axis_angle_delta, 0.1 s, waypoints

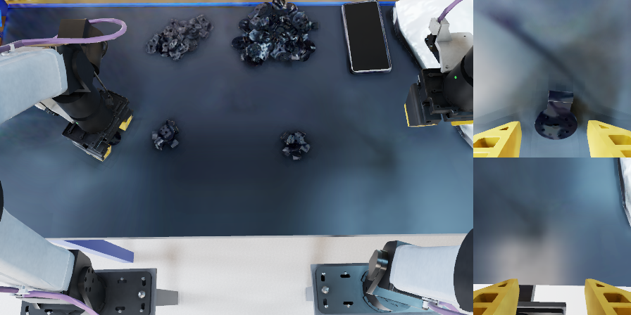R 232 -304 144, 0 -1 -100, 1 -100 1, 45. L 271 213 12, -1 -1 -100, 87 -49 0, 43. Camera -12 -23 701, 33 2 -95, -2 -100 -3

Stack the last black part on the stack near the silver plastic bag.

right position: 0.0 0.0 0.0; rotation: 0.18 0.13 -0.98 0.6; gripper: 4.5
left position: 0.1 0.0 -0.4; rotation: 0.29 -0.43 -0.85 0.2; gripper: 4.1
